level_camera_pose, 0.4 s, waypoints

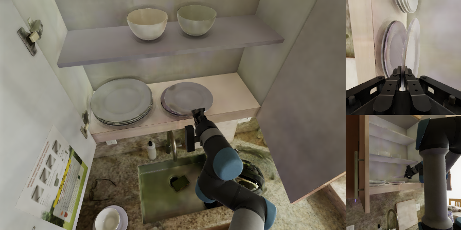R 90 557 482, -21 32 92, -8 -95 31, 4. Camera 1455, 0 76 65, 100 0 0
R522639370479532592492405531004

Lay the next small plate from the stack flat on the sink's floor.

R533634335493550586480415548000
